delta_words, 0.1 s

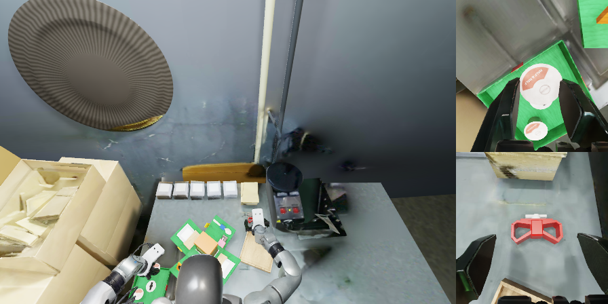R 148 1025 448, -3 70 72, 100 -1 4, 81. L -296 991 222, 20 97 15, 77 -6 -64, 34. Camera 1071, 1 75 66, 100 -1 0

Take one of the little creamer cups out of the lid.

R right 0 tipaway 0 open 1 L left 22 up 21 away 37 ccw 3 tipleft 1 close 6
